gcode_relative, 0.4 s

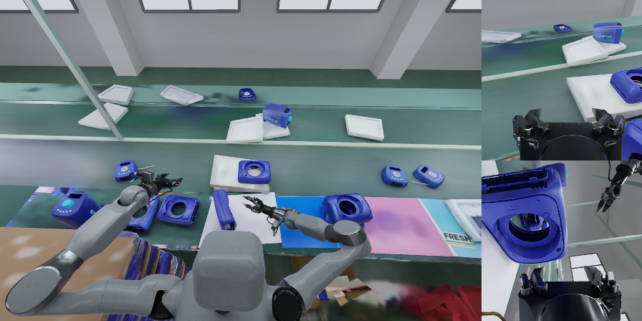R 508 -52 161, 41 91 -4, 11 -1 99, 69. L 544 329 337, 79 -20 -57, -26 -97 -1, 88. Camera -64 -68 1191, 65 4 -76, 4 -100 -1

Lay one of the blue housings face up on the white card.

T1 G91 G1 X1.8 Y33.5 Z-0.6 A-0.9 B-5.2 C7.7 S67.8
